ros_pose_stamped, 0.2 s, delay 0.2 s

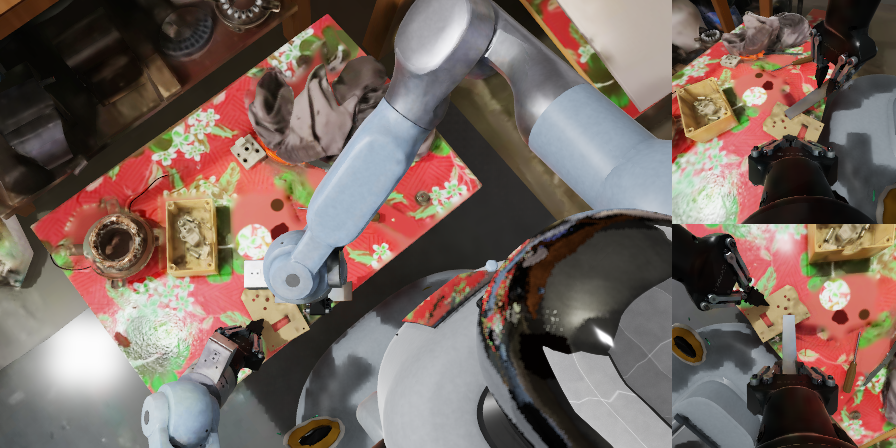R 239 48 48, -8 -10 -99, 78 -63 0, 26. L 275 166 17, 22 -53 -82, -93 -37 -1, 0. Camera 113 129 1287, 17 -13 -98, -62 -78 0
right_pose: {position: {x: 0.2392, y: 0.0480, z: 0.0478}, orientation: {x: 0.901, y: 0.429, z: -0.056, w: 0.026}}
right_gripper: {position: 0.0260}
left_pose: {position: {x: 0.2752, y: 0.1659, z: 0.0169}, orientation: {x: 0.787, y: -0.537, z: 0.251, w: 0.168}}
left_gripper: {position: 0.0000}

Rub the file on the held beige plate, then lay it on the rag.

right_pose: {position: {x: 0.2539, y: 0.0636, z: 0.0453}, orientation: {x: 0.901, y: 0.429, z: -0.054, w: 0.028}}
right_gripper: {position: 0.0000}
left_pose: {position: {x: 0.2737, y: 0.1670, z: 0.0150}, orientation: {x: 0.789, y: -0.536, z: 0.249, w: 0.168}}
